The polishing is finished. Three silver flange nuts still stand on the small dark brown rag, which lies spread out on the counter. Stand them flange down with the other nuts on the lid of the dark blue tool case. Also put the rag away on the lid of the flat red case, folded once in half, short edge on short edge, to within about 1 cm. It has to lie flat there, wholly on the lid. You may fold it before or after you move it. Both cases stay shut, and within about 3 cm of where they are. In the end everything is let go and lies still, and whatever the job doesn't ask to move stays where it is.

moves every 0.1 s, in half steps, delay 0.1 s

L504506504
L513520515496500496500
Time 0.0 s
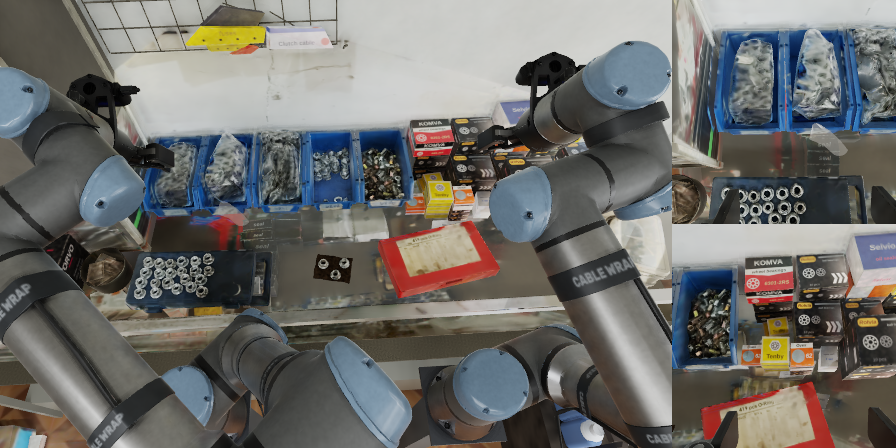C557 R584640382499588548600500503087 L415643373499589546600499504087

L530546530493500491500
L555576548485502487500
L583610564479502482500
L617642575473502480500
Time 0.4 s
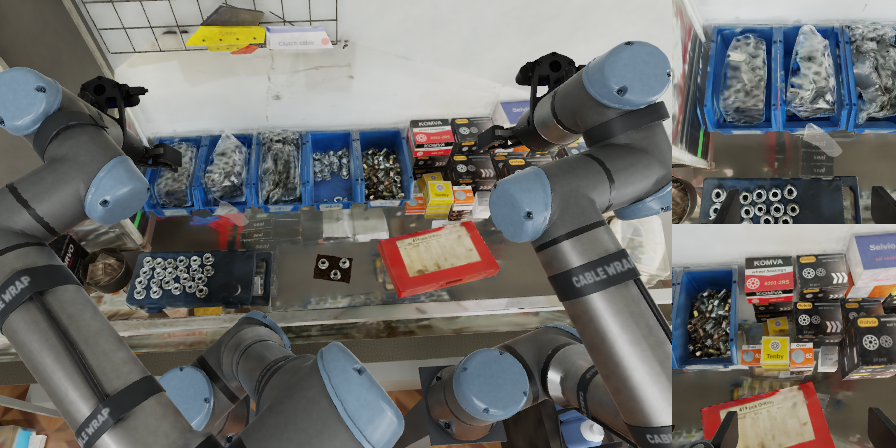C557 R584640382499588548600500503087 L418648376502590543600496504087

L653672578467502481500
L628642560473502486500
L657660550471502488500
L684678534467500491500
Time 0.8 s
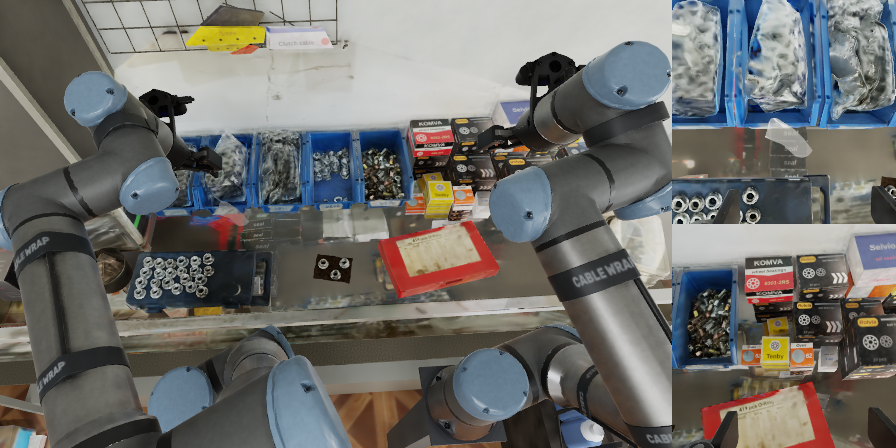C557 R584640382499588548600500503087 L433665385510594532599488504087

L653646522474500496500
L682668506470500500500
L704684481470500504500
L666650478476502504500
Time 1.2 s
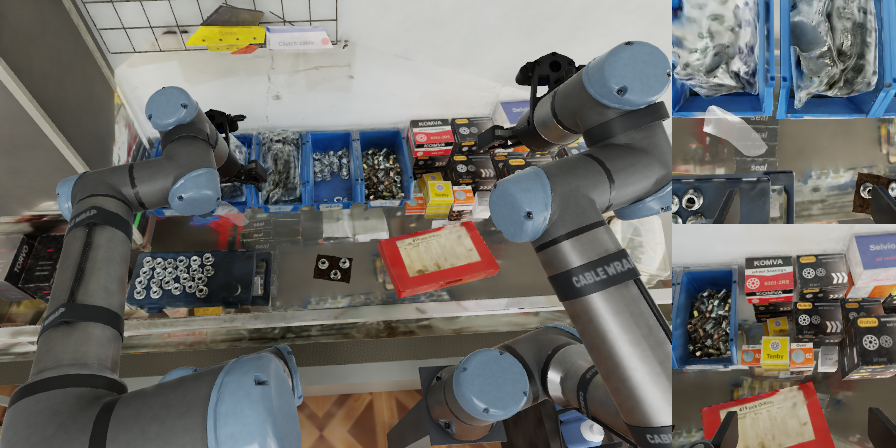C557 R584640382499588548600500503087 L453684389512597521599486505087

L684666454475502508500
L690672430475502512500
L649636437481500511500
L652642419481500513500
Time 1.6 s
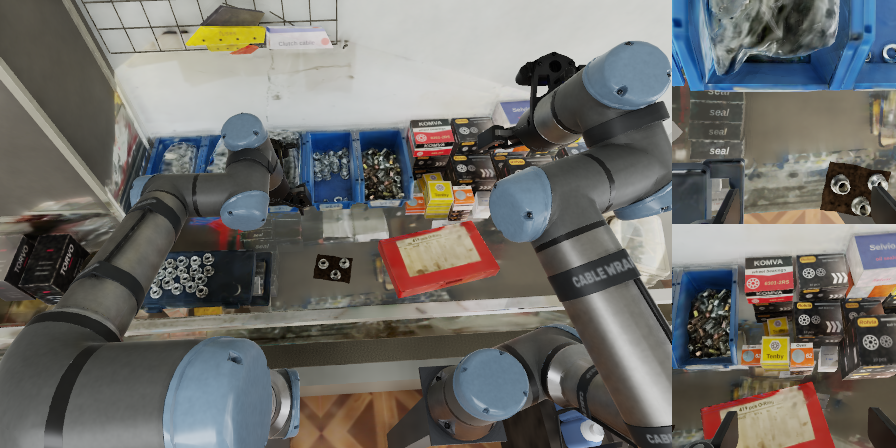C557 R584640382499588548600500503087 L475704384510599510599490506087

L643638407485500515500
L636636398487502515500
L618622401489502515500
L588594418491502511500
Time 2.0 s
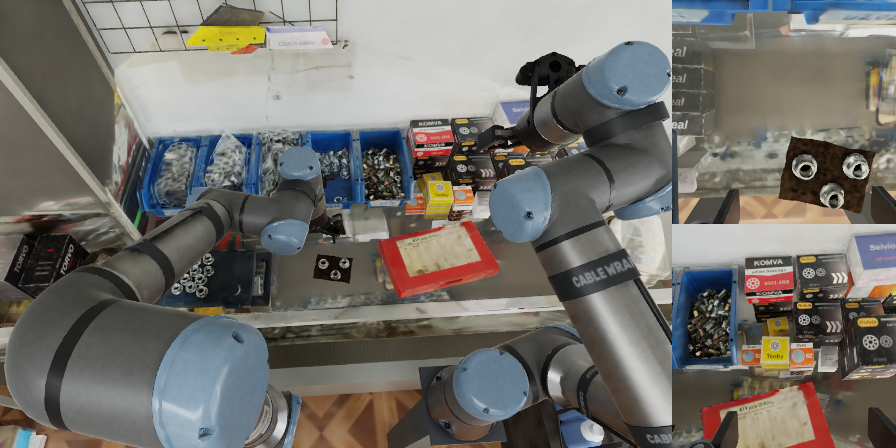C557 R584640382499588548600500503087 L493720374504600503600496506087

L557562442495500508500
L531536464
L515520481
L507510490
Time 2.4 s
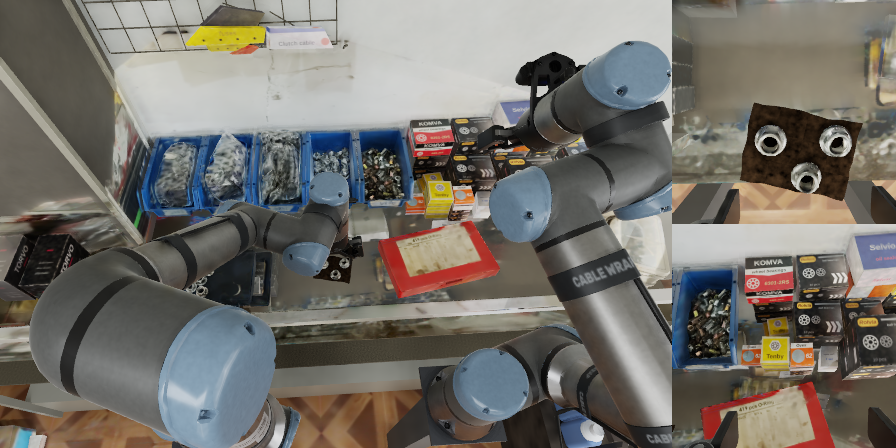C557 R584640382499588548600500503087 L501729366500600500600500506087

L502506496
L502504498
hold
hold
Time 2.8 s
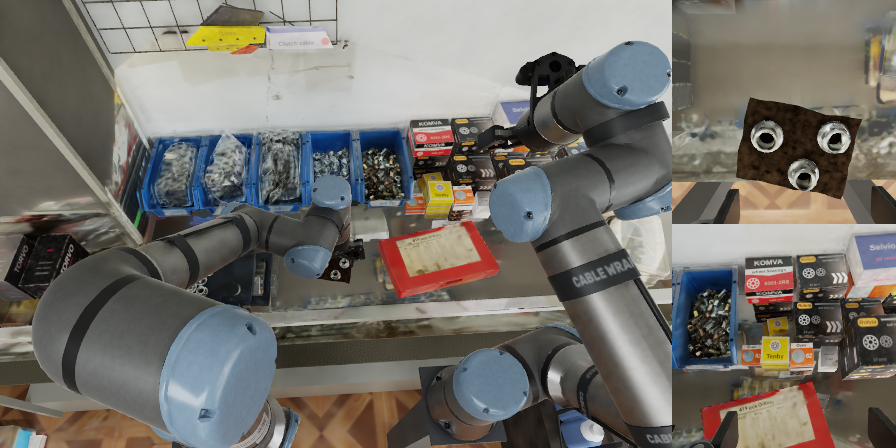C557 R584640382499588548600500503087 L502730365500600500600500506087

hold
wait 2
L500506498500500500460
L502514496500500500460
L504524496500500500460
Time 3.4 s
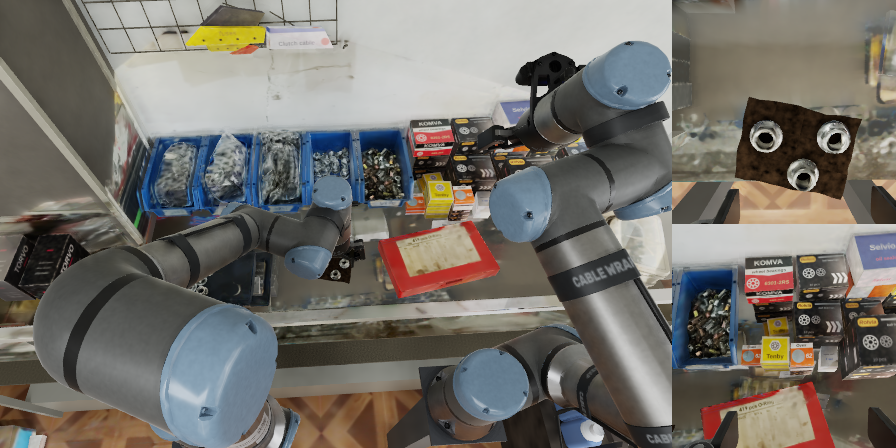C557 R584640382499588548600500503087 L502731365500600500600500506087

L504530494
L504534496500500500462
L502536496500500500477
L502532498500500500490
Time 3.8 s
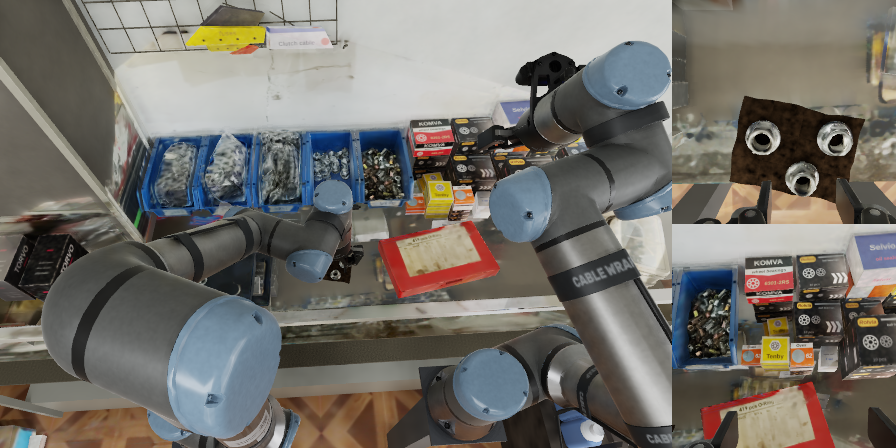C557 R584640382499588548600500503087 L502734365500600500600500506047

L500528498500500500491
L500520500500500500460
L500512500500500500462
L500506500500500500462
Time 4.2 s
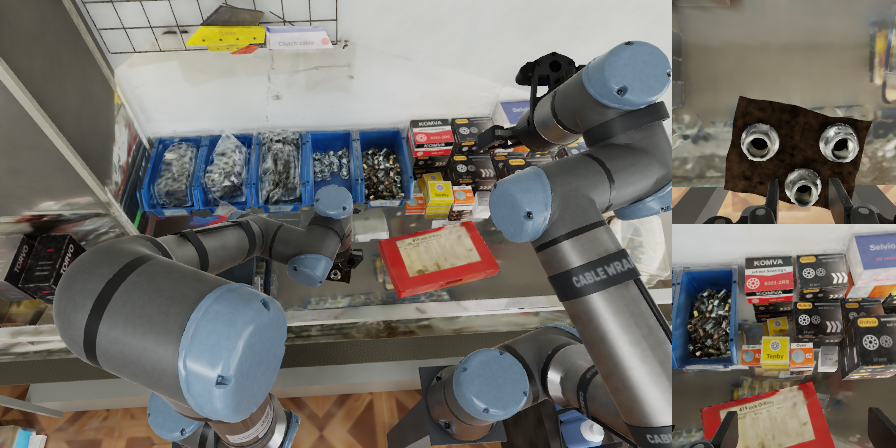C557 R584640382499588548600500503087 L502737365500600500600500506037

L500504500500500500462
L500502500500500500473
L500502500500500500478
L500500500500500500478
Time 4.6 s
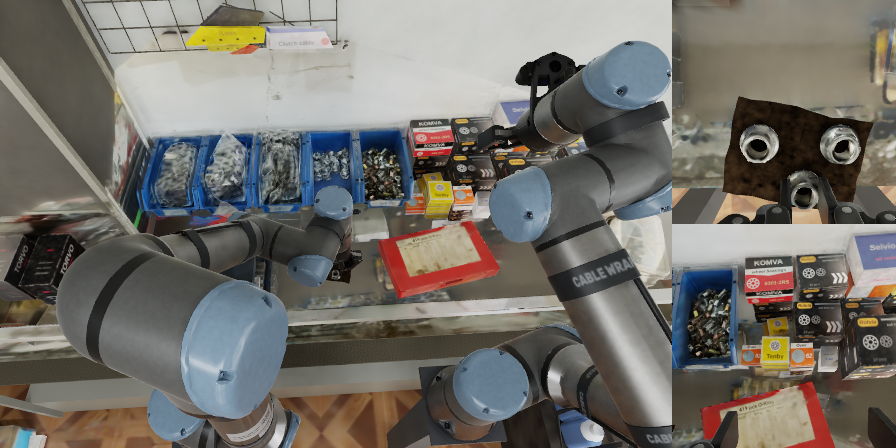C557 R584640382499588548600500503087 L502738365500600500600500506021

L500500500500500500478
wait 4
L500486498
L500472498
L492440497
L486410499
L472390498
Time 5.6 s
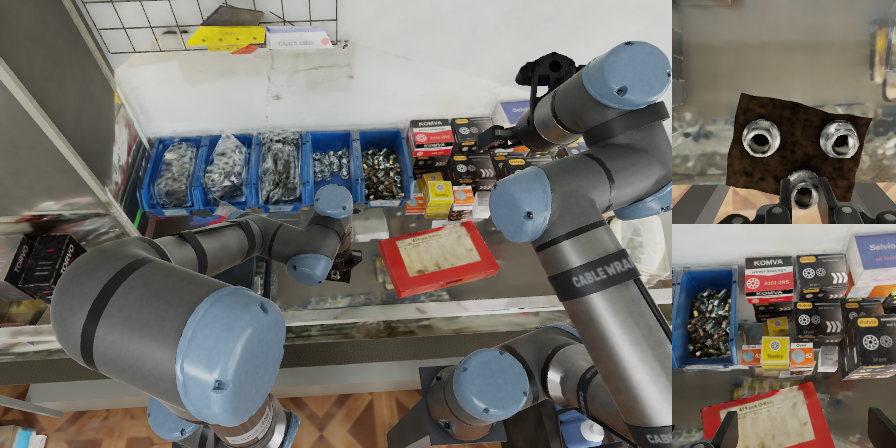C557 R584640382499588548600500503087 L502735364500600500600500506021

L460376497
L466402497
L474430498
L484458499
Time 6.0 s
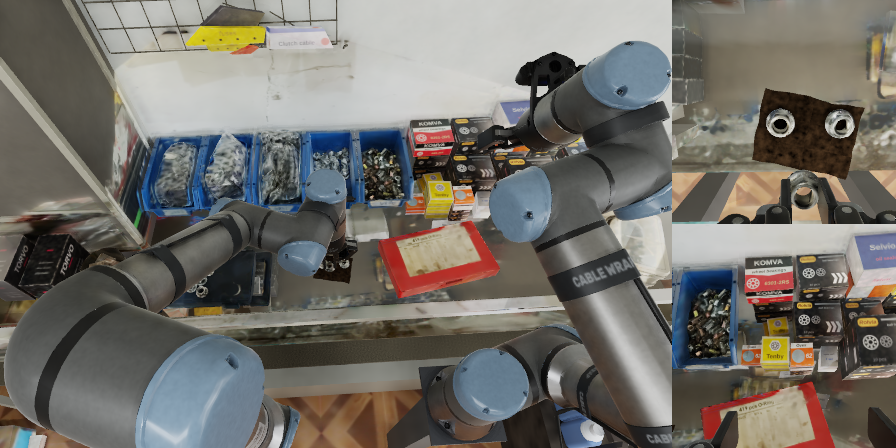C557 R584640382499588548600500503087 L498723364500600500600500506021

L492476499
L496486502
L498492502
L500494502
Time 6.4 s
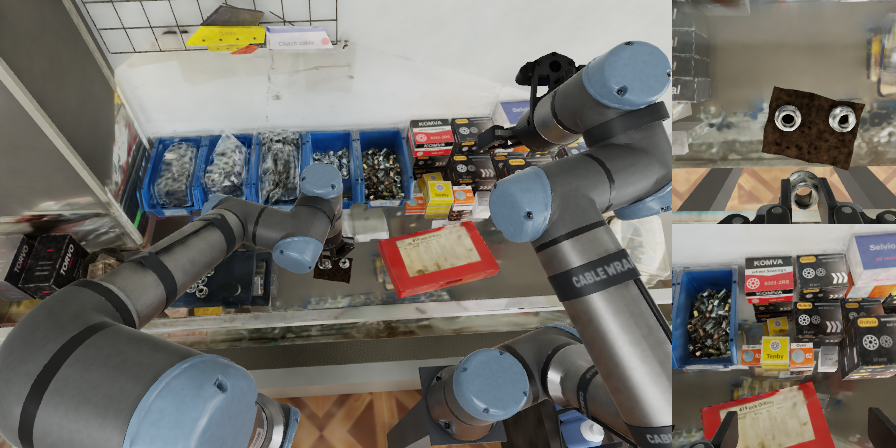C557 R584640382499588548600500503087 L497719363500600500600500506021

hold
hold
hold
hold
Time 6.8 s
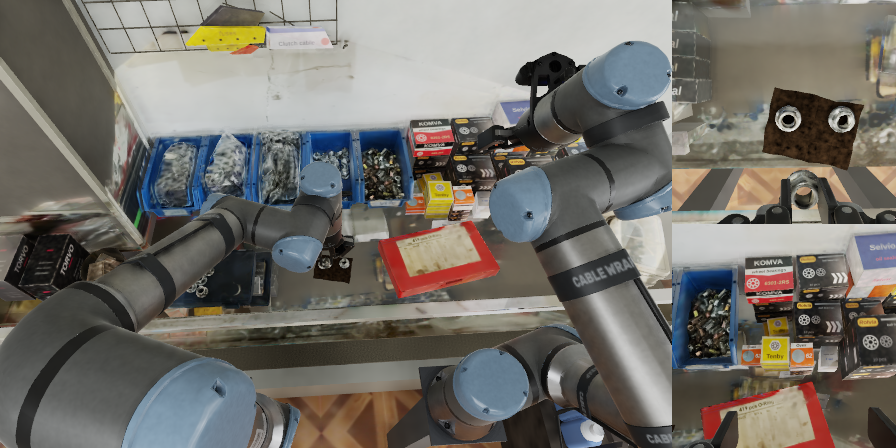C557 R584640382499588548600500503087 L497718364500600500600500506021

hold
L490502503
L459502507
L413500513
L361500514
L315500508
L280504493
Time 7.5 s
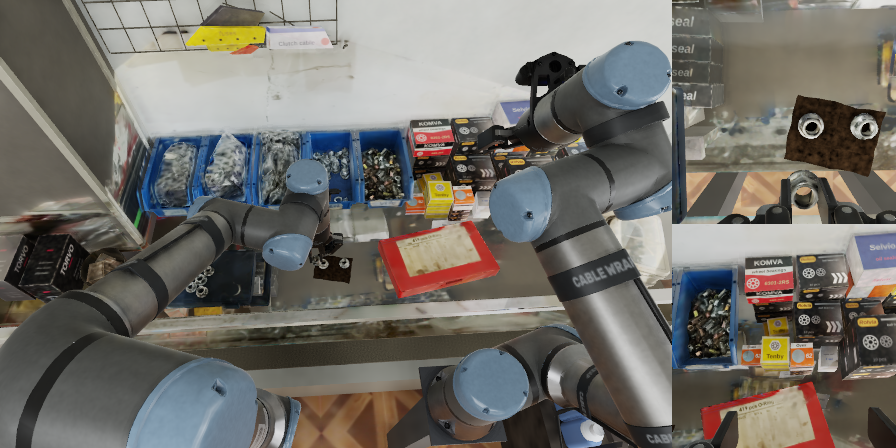C557 R584640382499588548600500503087 L488718365500600501600500506021

L261508474498502500490
L257514454
L268520436
L291524424
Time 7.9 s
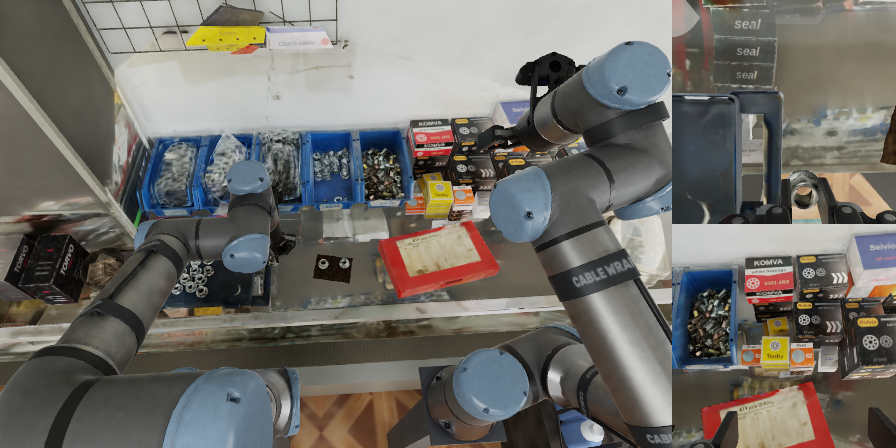C557 R584640382499588548600500503087 L460718364500600500600500506021

L323526421
L361526425
L402520438
L439516457
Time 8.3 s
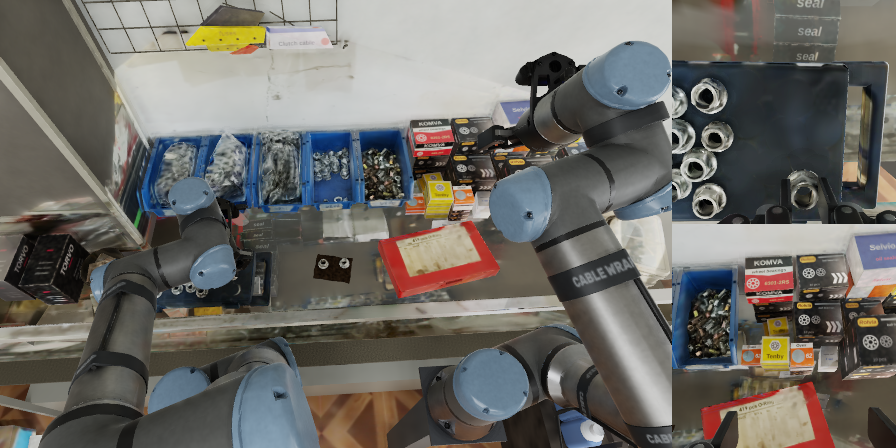C557 R584640382499588548600500503087 L438721356500600500600500506021

L466510473
L483506485
L493504491
L498504494
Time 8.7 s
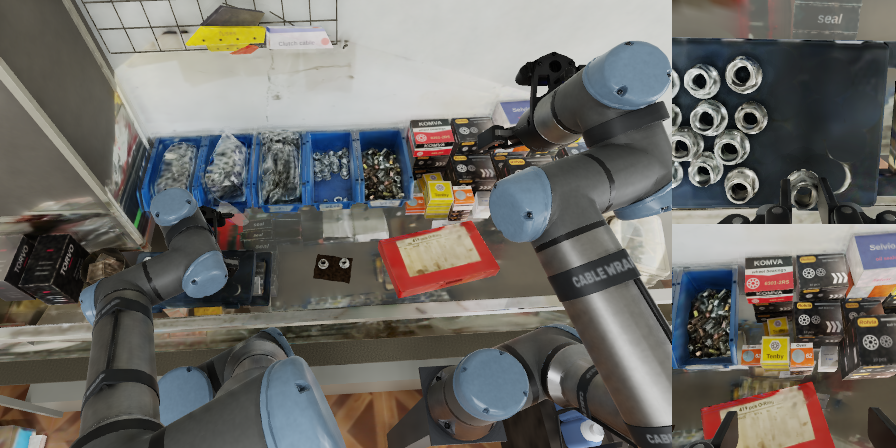C557 R584640382499588548600500503087 L432722352500600500600500506021

L500502496
L500502496
hold
hold
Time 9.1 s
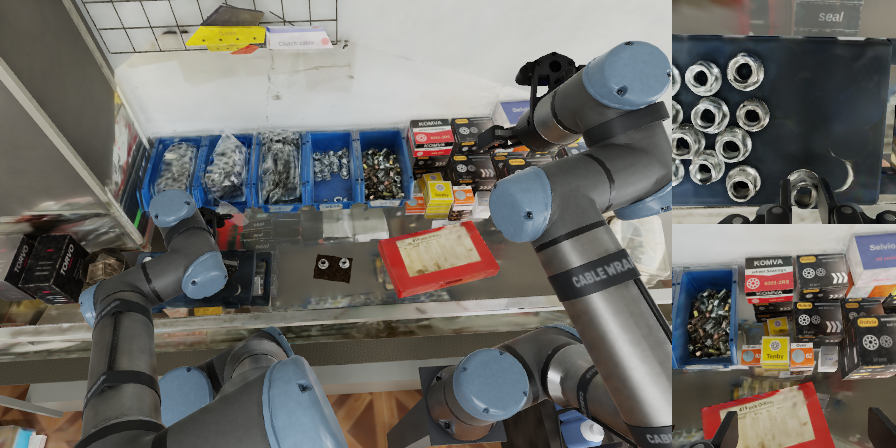C557 R584640382499588548600500503087 L432722351500600500600500505021

hold
L504508500
L508516501
L508524501
L508532501
L506530502
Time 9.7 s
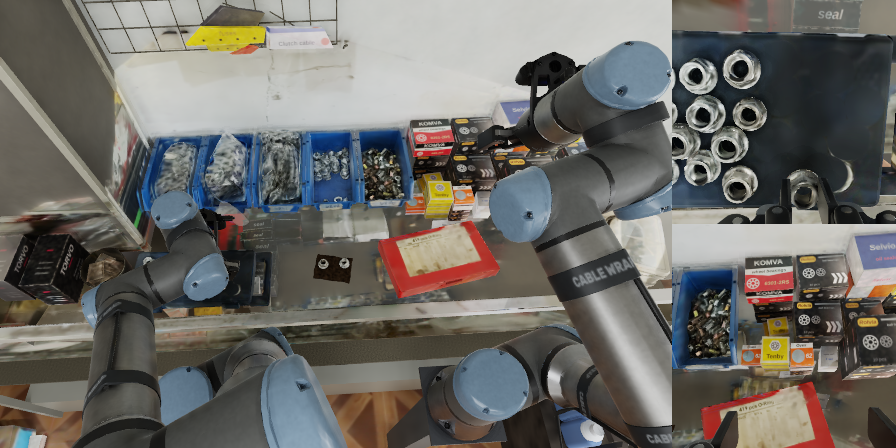C557 R584640382499588548600500503087 L432724351500600500600500506021

L504528502
L502522502
L502518502
L500512500500500500514
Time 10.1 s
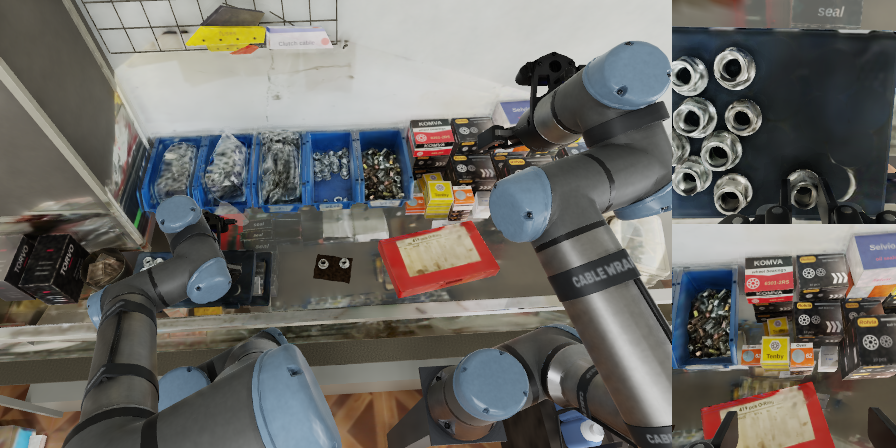C557 R584640382499588548600500503087 L433727351500600500600500506021

L500506500500500500511
L500504500500500500511
L500502502500500500511
L500502502500500500510
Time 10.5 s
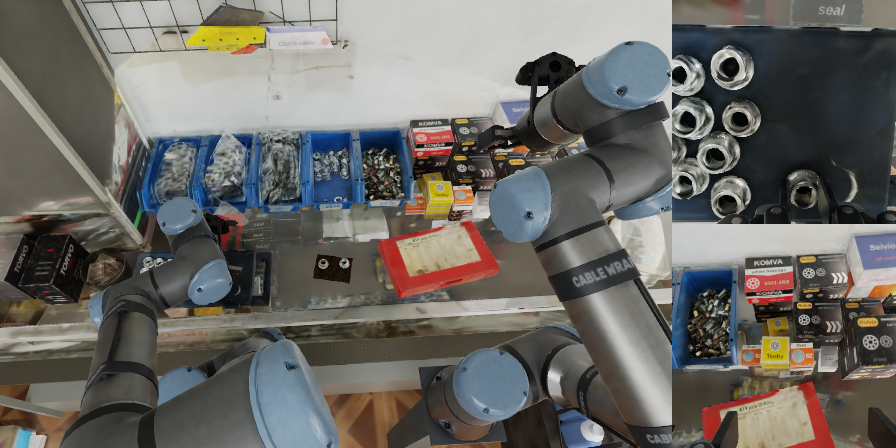C557 R584640382499588548600500503087 L433728351500600500600500506028

hold
hold
hold
hold
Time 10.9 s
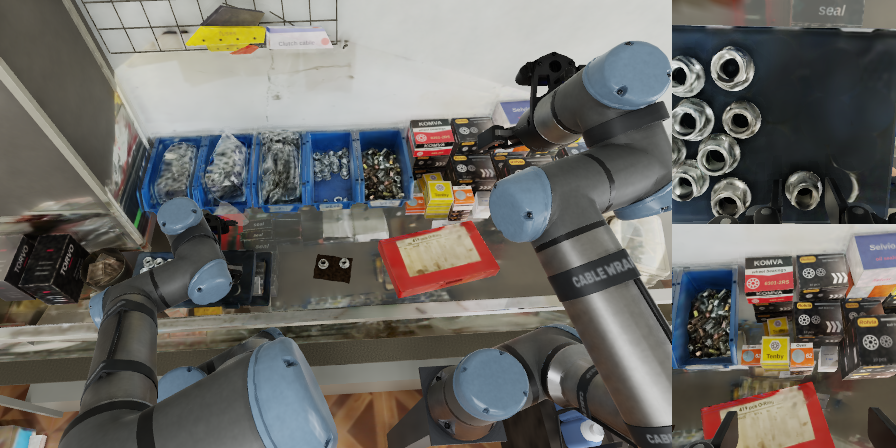C557 R584640382499588548600500503087 L433729351500600500600500506032

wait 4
L500484500
L500470500
L508436503
L514404505
L527380508500500500505
L539364511500500500505
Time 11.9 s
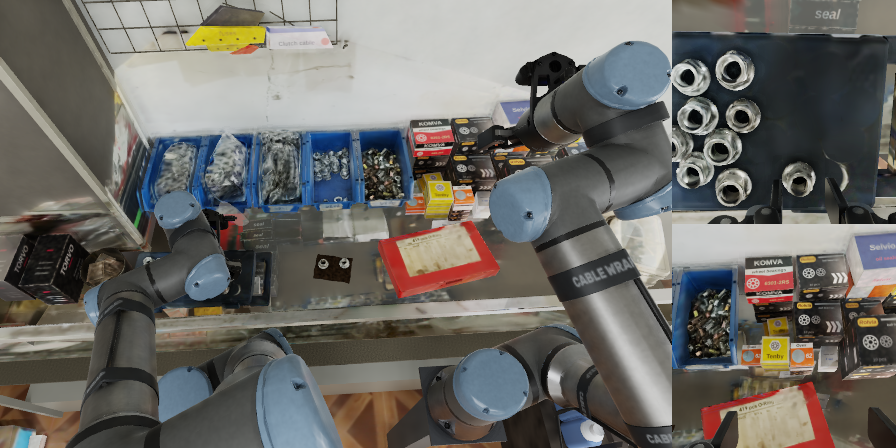C557 R584640382499588548600500503087 L434723351500600500600500506032

L533392509500500500505
L526424506500500500505
L516456503
L508478501
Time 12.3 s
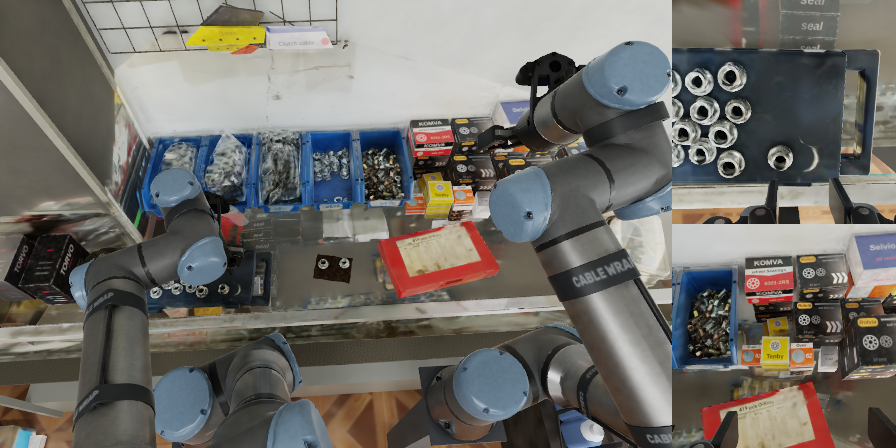C557 R584640382499588548600500503087 L438709353500600499600500506037

L504490500
L502496500
hold
hold
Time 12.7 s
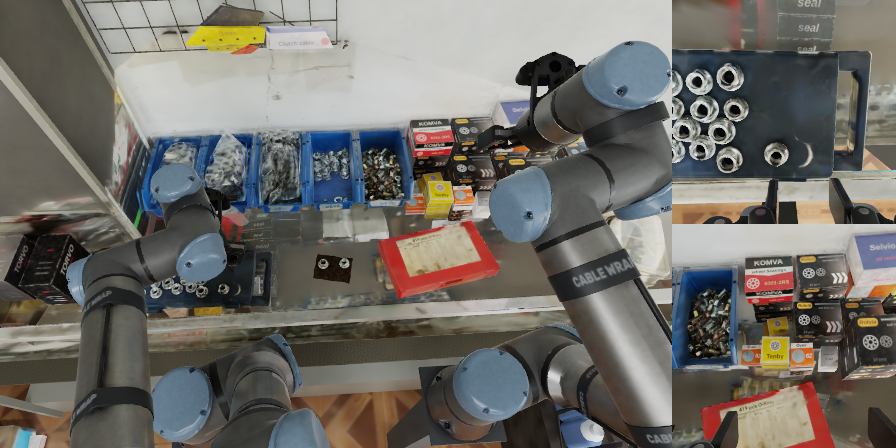C557 R584640382499588548600500503087 L438707353500600499600500506038

hold
hold
hold
hold
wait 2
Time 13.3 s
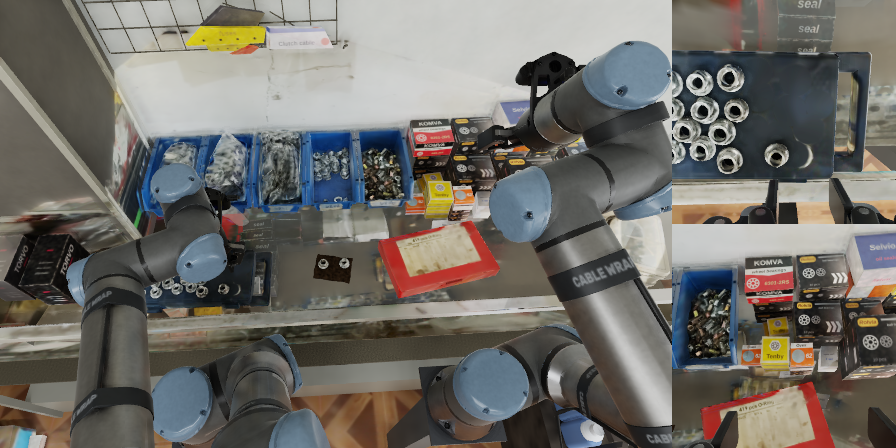C557 R584640382499588548600500503087 L438707353500600500600500505037

hold
L506500506
L520502522
L547504546
L581510572
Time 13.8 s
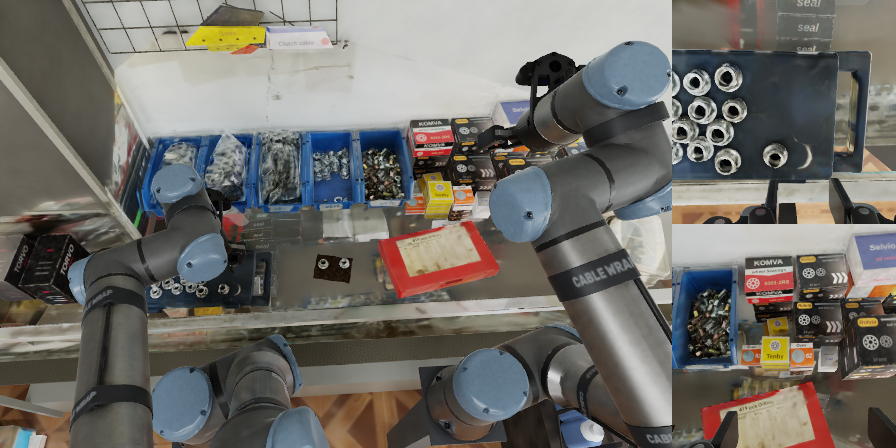C557 R584640382499588548600500503087 L439708353500600499600500506037

L621522595
L666536609
L708554610
L745570599
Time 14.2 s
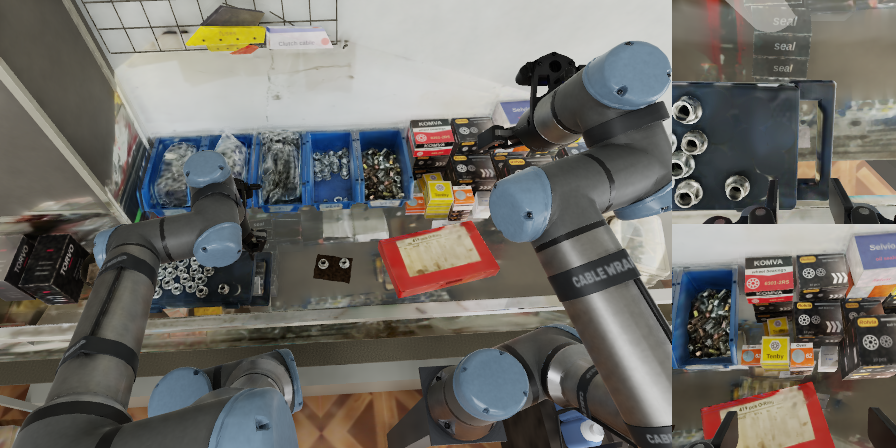C557 R584640382499588548600500503087 L451710363500600499600500506037

L701560569
L717570548
L723578527
L728584511
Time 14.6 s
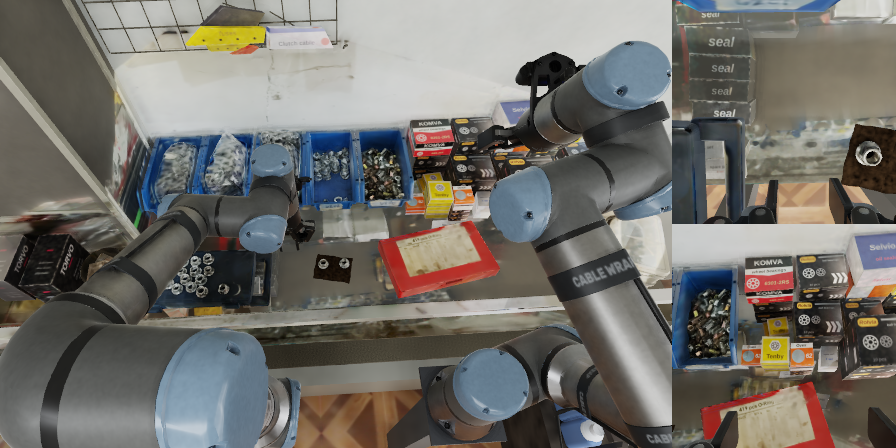C557 R584640382499588548600500503087 L477718373500600499600500506037

L713582496
L669568489
L615546489
L569526491
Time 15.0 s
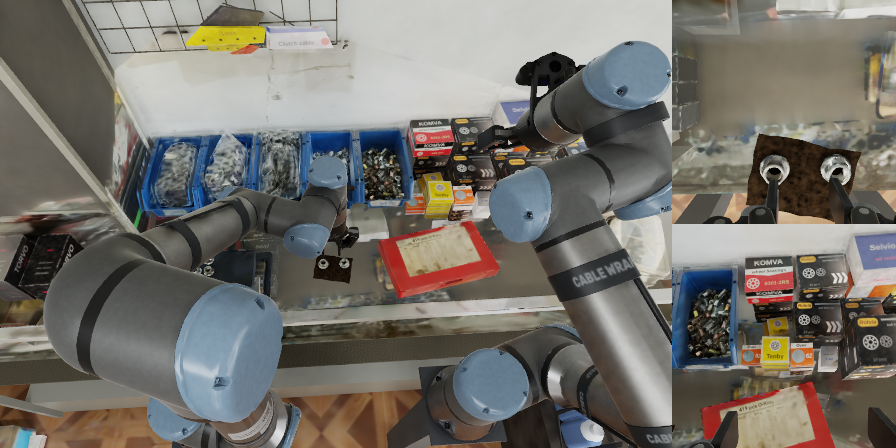C557 R584640382499588548600500503087 L502728374500600499600500506037

L538512497
L520504500
L510500501
L506498500
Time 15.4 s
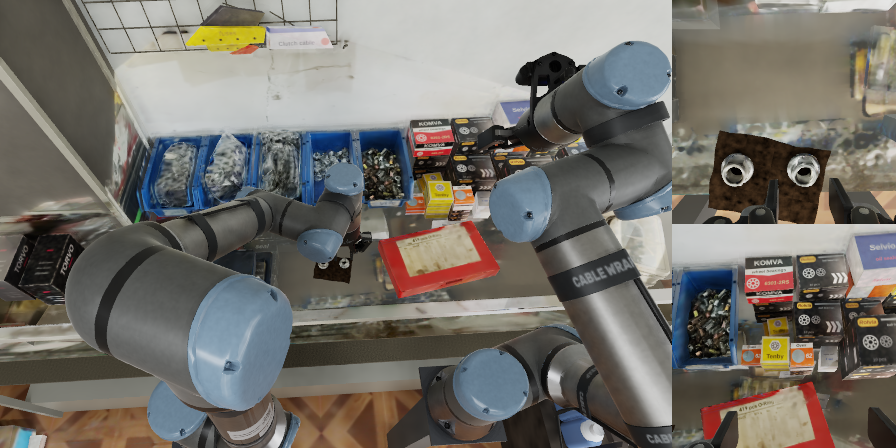C557 R584640382499588548600500503087 L508731373500600499600500506037

L504498502
hold
hold
hold
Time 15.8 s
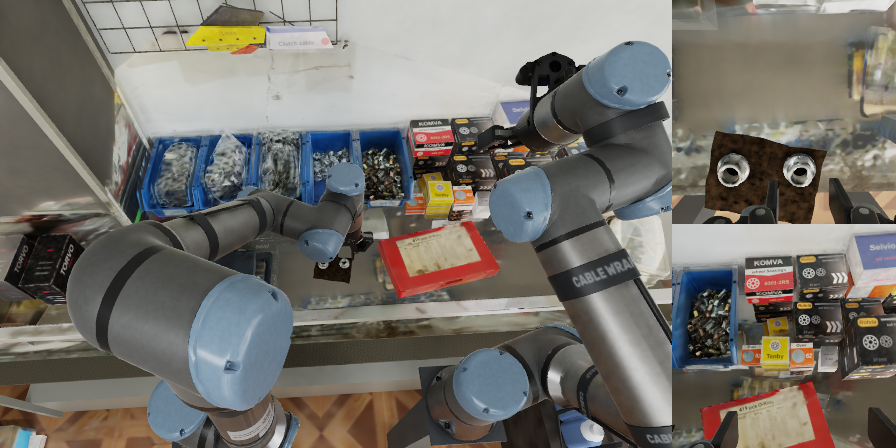C557 R584640382499588548600500503087 L509730373500600500600500506037

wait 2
L498510498
L498518498
L498528498
L498536498
L498538498
L498536498
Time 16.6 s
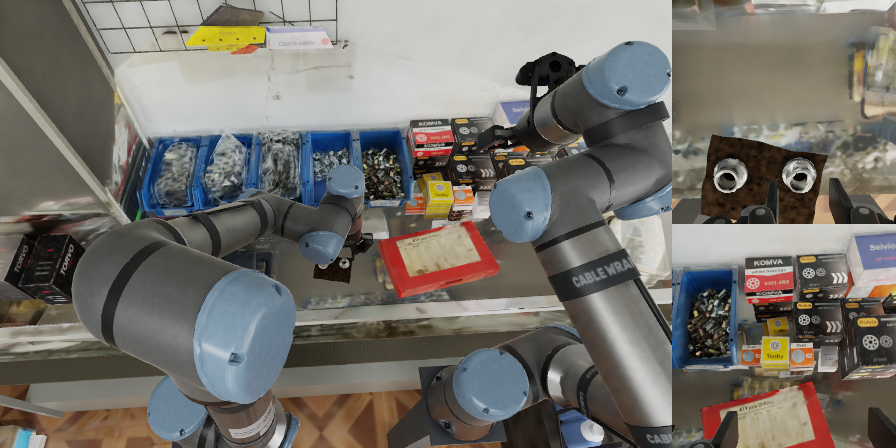C557 R584640382499588548600500503087 L509733373500600500600500505037

L498532498
L498526498
L498520498500498502462
L498514498500498502462
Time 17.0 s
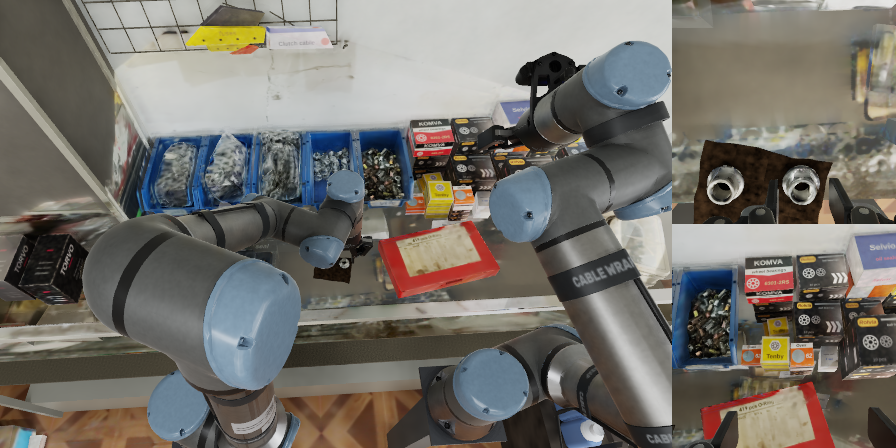C557 R584640382499588548600500503087 L509737373500600500600500505037

L498508498500498500462
L498506498
L498504498500500500473
L498502498500500500477
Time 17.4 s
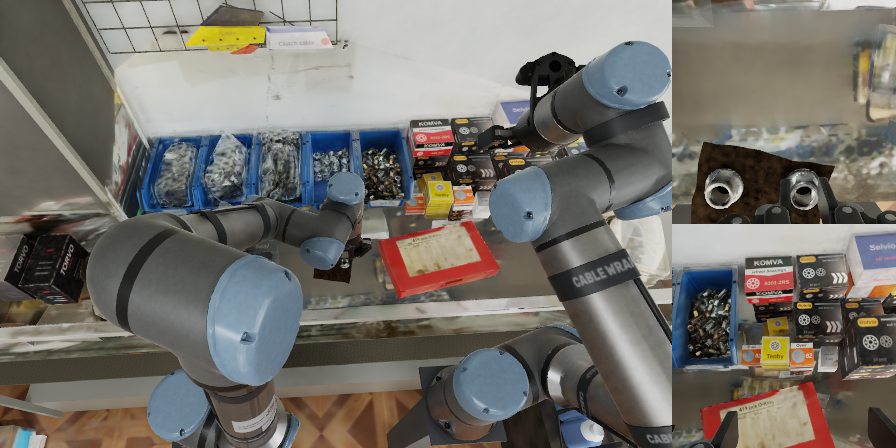C557 R584640382499588548600500503087 L509738373500600500600500506022

L498502498500500500477
L498502498500500500478
hold
hold
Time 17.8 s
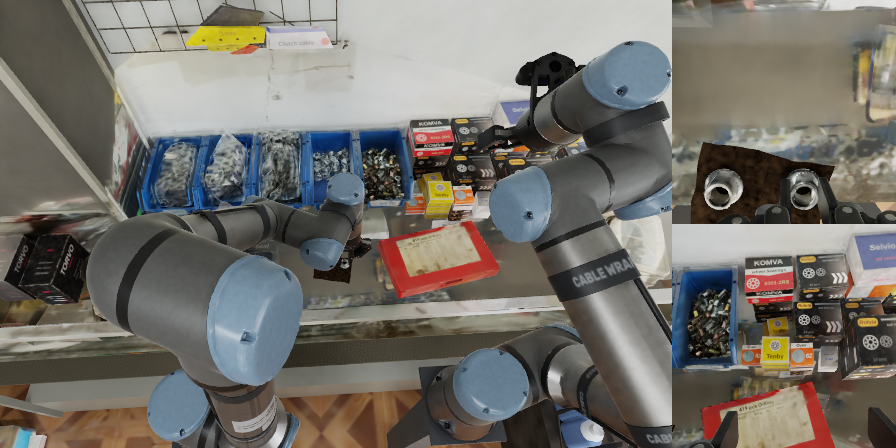C557 R584640382499588548600500503087 L509738373500600500600500506022

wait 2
L498486498
L498472498
L490440495
L484410499
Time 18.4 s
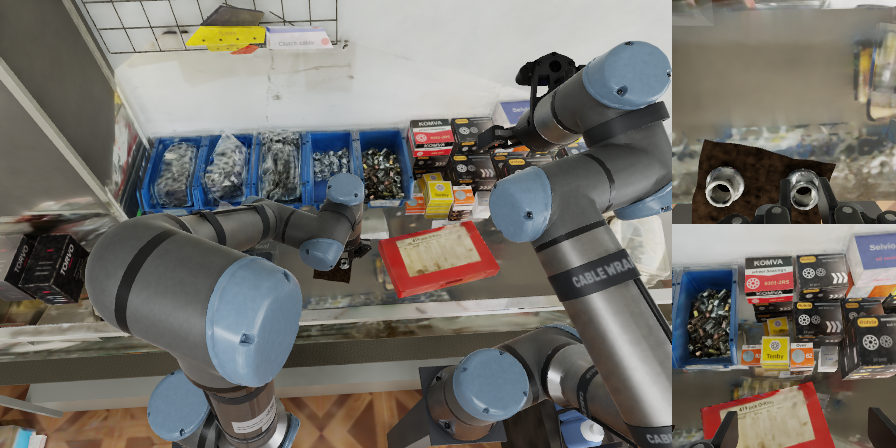C557 R584640382499588548600500503087 L508737373500600500600500506022

L472388498
L462374497
L466400497
L476428498
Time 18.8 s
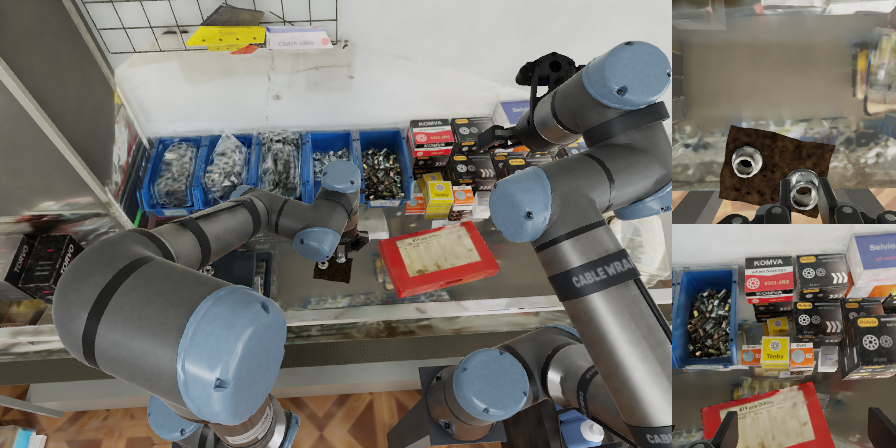C557 R584640382499588548600500503087 L505726372500600500600500506022

L486456499
L492474501
L496486502
L498490502
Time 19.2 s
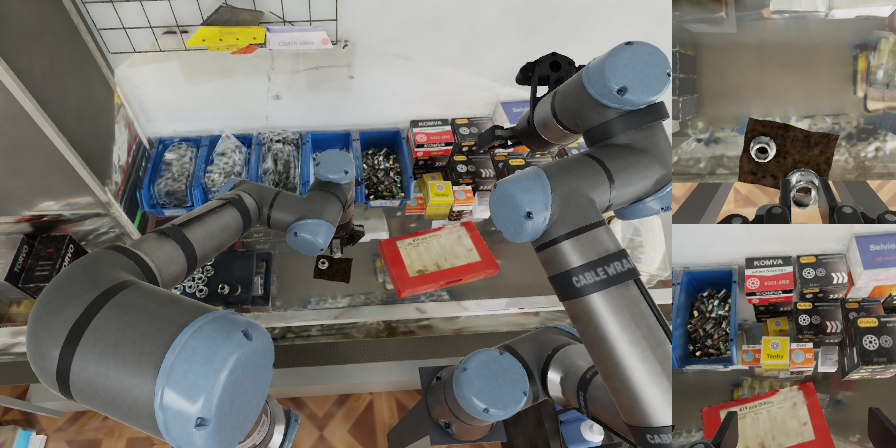C557 R584640382499588548600500503087 L503719372500600500600500506022

L500494502
L500496502
hold
hold
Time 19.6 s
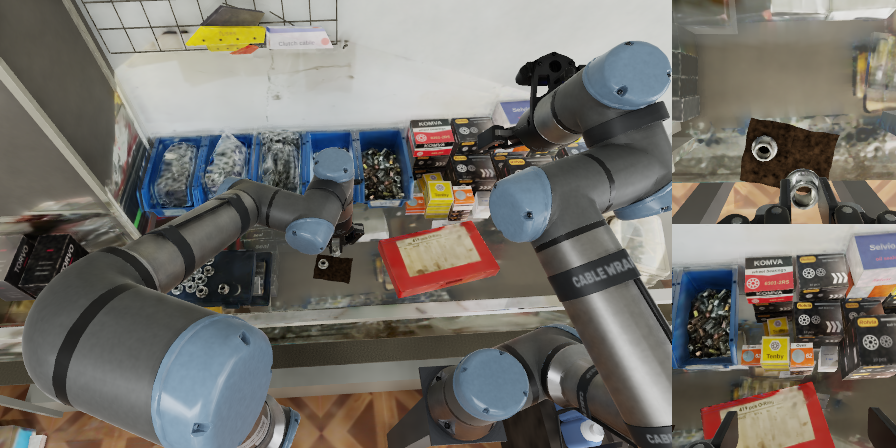C557 R584640382499588548600500503087 L503718372500600500600500506022

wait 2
L490502503
L457500509
L411500515
L356500515
L307502512500502500490
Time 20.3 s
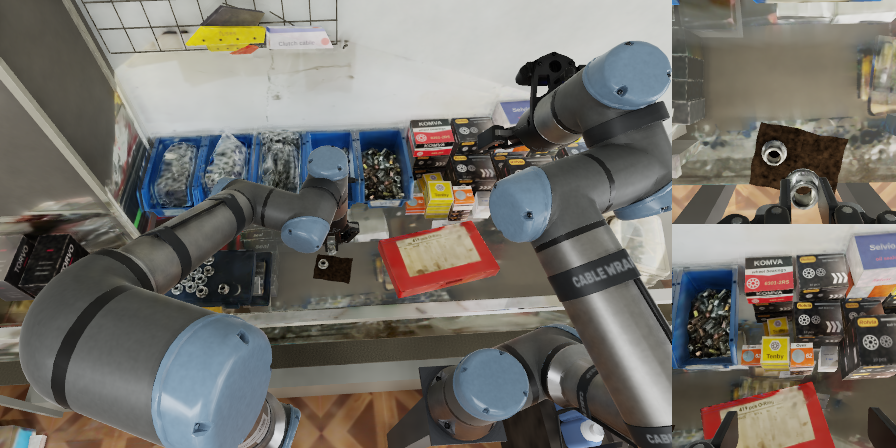C557 R584640382499588548600500503087 L498718373500600500600500506022

L269506499
L249510481498504500490
L242514461
L304514461
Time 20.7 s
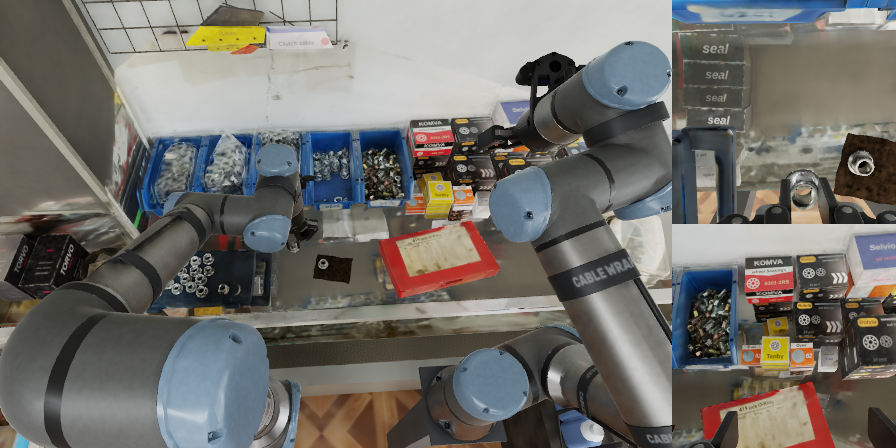C557 R584640382499588548600500503087 L468719374500600500600500505022

L316516446
L334520435
L345522430500502500490
L365522430
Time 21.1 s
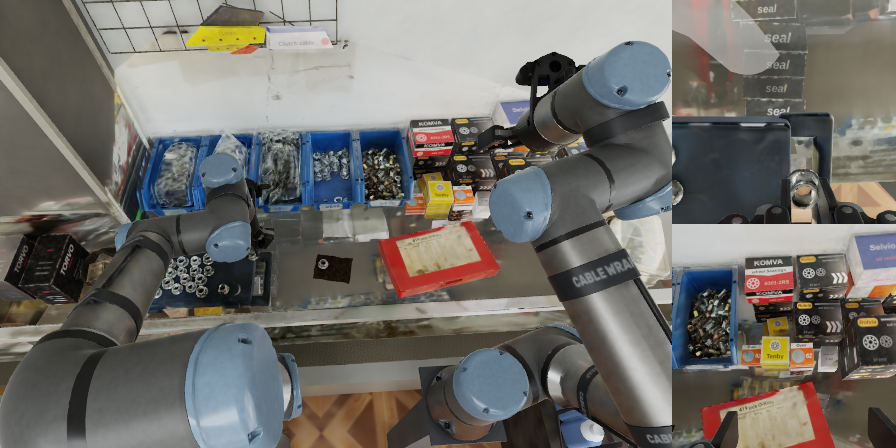C557 R584640382499588548600500503087 L448720369500600500600500504022

L398518442
L435514459
L462508475
L481506485
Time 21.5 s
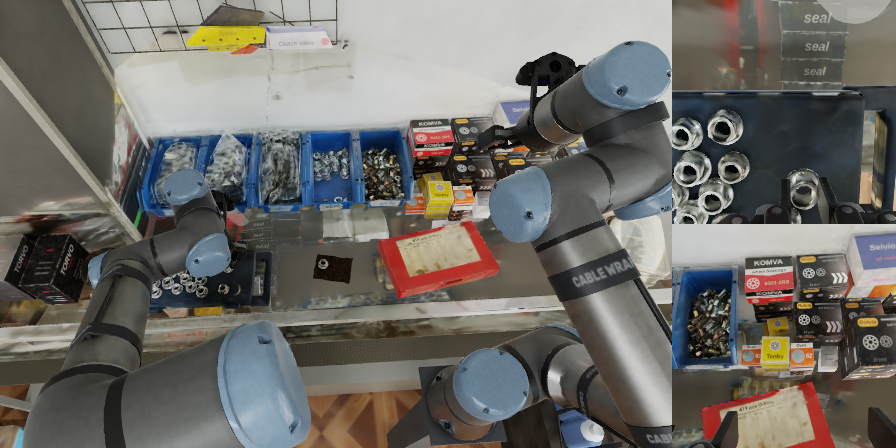C557 R584640382499588548600500503087 L435722362500600500600500504022

L493504491
L496504494
L500502496
hold
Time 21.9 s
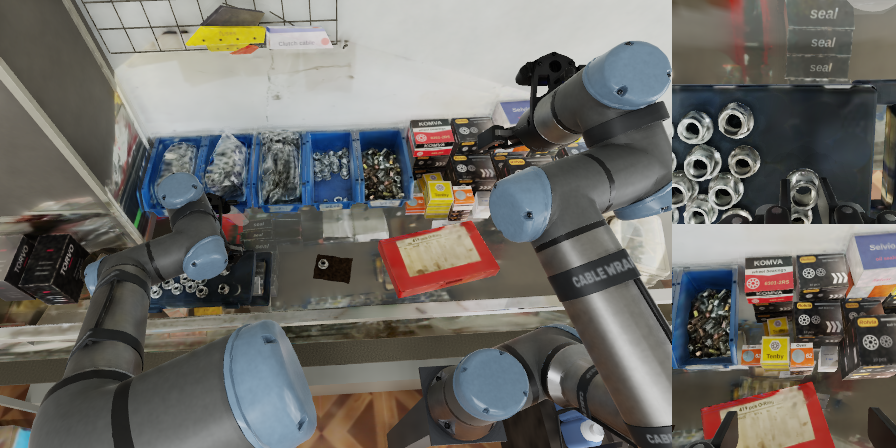C557 R584640382499588548600500503087 L433722361500600500600500504022

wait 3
L500510502
L500518502
L500526502
L500532502
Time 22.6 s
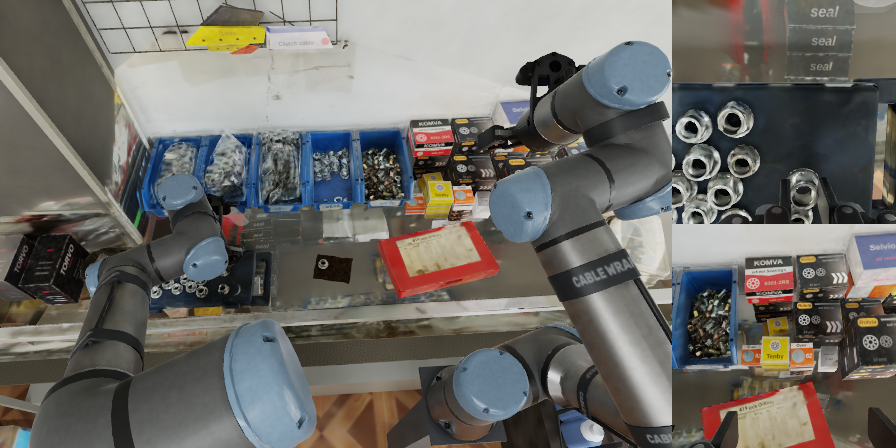C557 R584640382499588548600500503087 L433723361500600500600500504022

L500530502
L500526502
L500522502
L500516500
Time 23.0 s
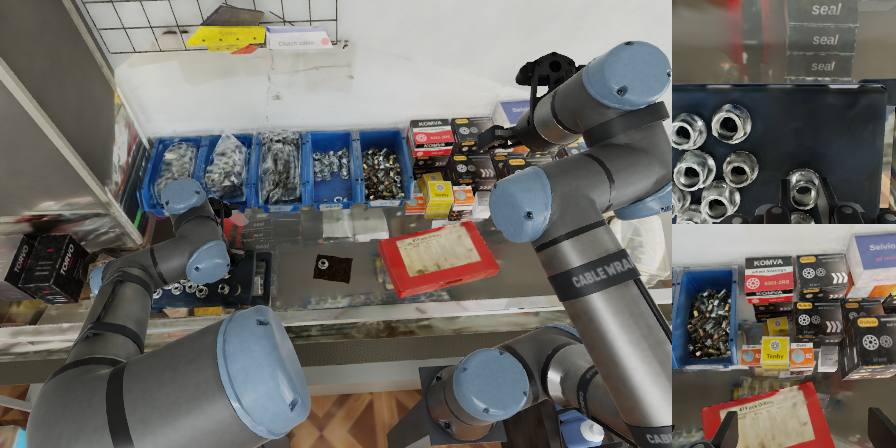C557 R584640382499588548600500503087 L433727361500600500600500504022

L500512500500500500514
L500508500500500500511
L500504500500500500511
L500502502500500500511
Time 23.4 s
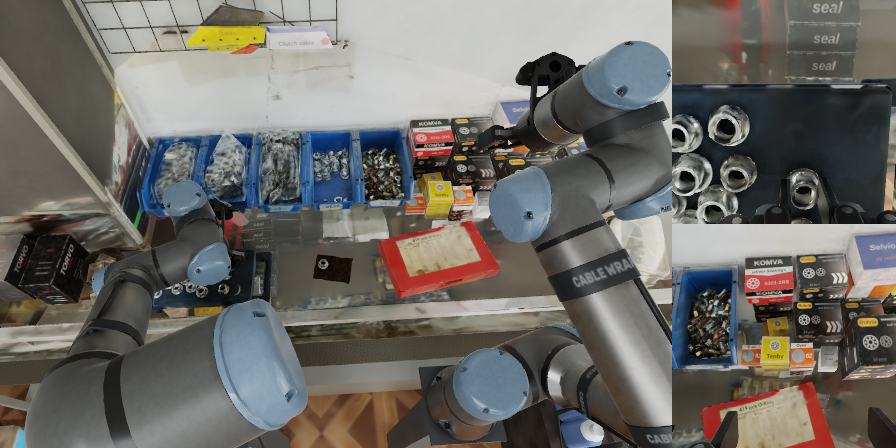C557 R584640382499588548600500503087 L433728361500600500600500504022

L500502502500500500509
hold
hold
hold
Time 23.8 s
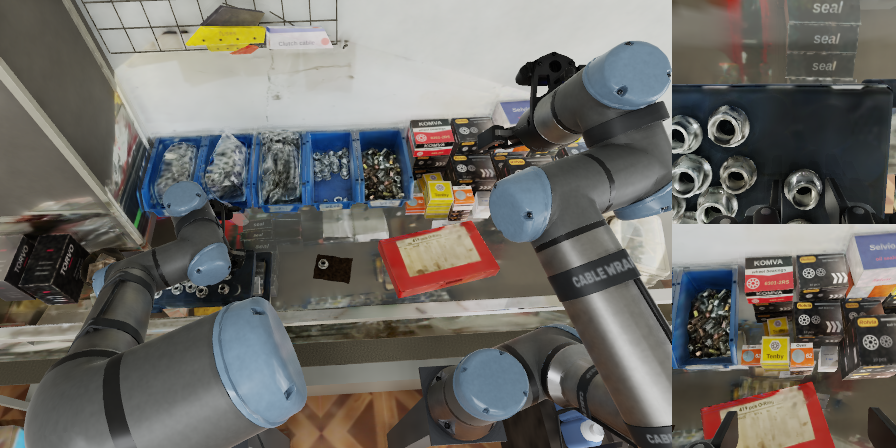C557 R584640382499588548600500503087 L433729361500600500600500504032

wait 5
L500484500
L500470500
L508436501
L516406501
L530382504500500500505
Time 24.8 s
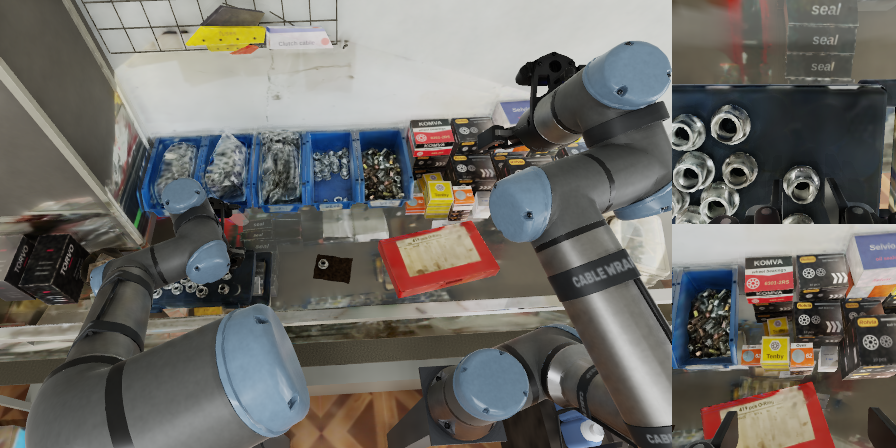C557 R584640382499588548600500503087 L433725361500600500600500504032

L540366505500500500505
L536392503500500500505
L526424502500500500505
L516456499
